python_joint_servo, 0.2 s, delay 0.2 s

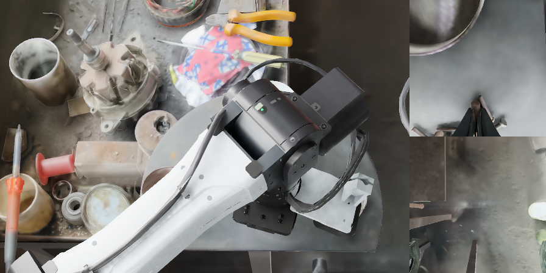R joints -13 77 97 -83 -6 -10, 277 -276 306, 47 0 -89, -2 -100 -1, 98. L joints -49 102 107 -93 -4 56, 220 -4 219, 7 2 -100, -96 26 -6, 6. Camera 3 -8 905, 41 12 -91, 3 -99 -11
right.servo_j([-0.224, 1.350, 1.700, -1.451, -0.108, -0.180])
right.gripper.move(0.098)
left.servo_j([-0.850, 1.785, 1.870, -1.628, -0.069, 0.981])
left.gripper.move(0.006)

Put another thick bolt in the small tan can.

left.servo_j([-0.852, 1.674, 1.865, -1.624, -0.077, 0.980])
left.gripper.move(0.001)
